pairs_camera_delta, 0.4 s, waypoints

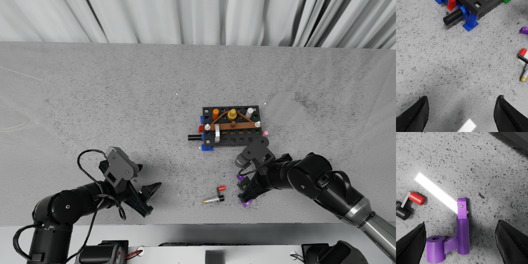R 141 120 681, -32 18 93, 75 -55 36, 64. L -127 112 635, 55 -16 82, 73 57 -38, 63. Camera 740, 0 -37 -93

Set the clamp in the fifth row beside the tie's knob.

R: position x=+0 y=+0 z=+0 rotation rx=+0.2 ry=+0.0 rz=+0.1 grip=-1 | L: position x=+9 y=-31 z=-27 rotation rx=+15.4 ry=+8.1 rz=-2.3 grip=+5
